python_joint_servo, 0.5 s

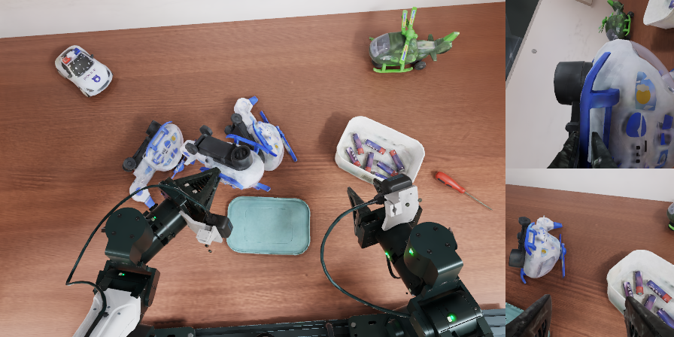R joints 15 23 17 -14 -1 2, 244 -176 191, 89 26 -37, 27 -96 -3, 46. L joints -13 62 12 44 33 75, 283 87 201, 68 -73 -10, -30 -15 -94, 6. Camera 54 33 900, 32 -2 -95, -6 -100 0
right.servo_j([0.261, 0.407, 0.289, -0.249, -0.015, 0.037])
right.gripper.move(0.046)
left.servo_j([-0.230, 1.081, 0.208, 0.761, 0.583, 1.314])
left.gripper.move(0.006)

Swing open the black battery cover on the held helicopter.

right.servo_j([0.492, 0.927, 0.811, -0.607, 0.072, 0.069])
left.servo_j([-0.246, 1.347, 0.089, 1.169, 0.945, 1.619])
left.gripper.move(0.000)
